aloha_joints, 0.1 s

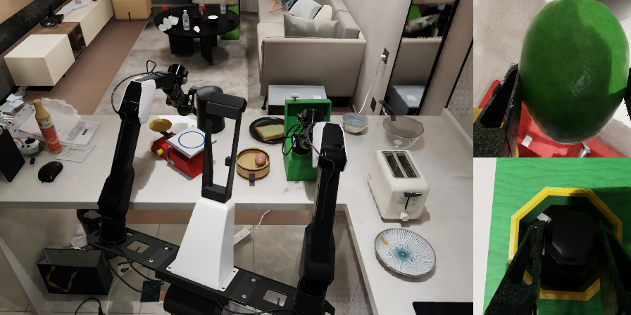R joints 22 108 -90 3 -3 -8, 526 -150 134, 67 29 -68, 40 -92 0, 30. L joints 2 106 -113 38 4 -10, 526 361 178, 59 9 -81, 20 -98 4, 57. Camera -623 -373 1003, 71 31 -63, 39 -92 -1
[0.034, 1.854, -1.966, 0.663, 0.071, -0.167, 0.57, 0.384, 1.890, -1.573, 0.044, -0.057, -0.144, 0.30]

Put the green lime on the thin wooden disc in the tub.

[-0.077, 1.829, -1.950, 0.661, 0.157, -0.200, 0.17, 0.384, 1.890, -1.573, 0.044, -0.057, -0.144, 0.00]
